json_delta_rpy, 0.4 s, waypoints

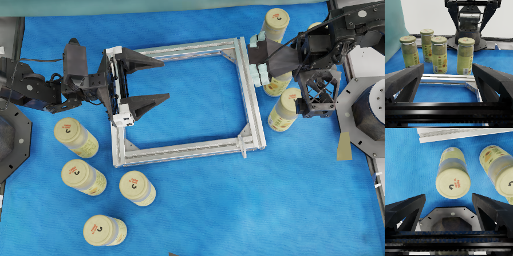R 7 -232 184, -1 0 -100, 100 -4 -1, 63. L 43 41 207, 11 -99 0, -99 -11 1, 63. Camera -255 -12 784, 32 -1 -95, -6 -100 -1

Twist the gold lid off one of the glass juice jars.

{"right": {"position": {"x": 7.7, "y": -4.4, "z": -45.1}, "rotation": {"roll": 0.1, "pitch": -1.9, "yaw": 0.1}}, "left": {"position": {"x": 7.6, "y": -15.7, "z": -18.0}, "rotation": {"roll": 1.8, "pitch": -0.6, "yaw": -2.0}}}
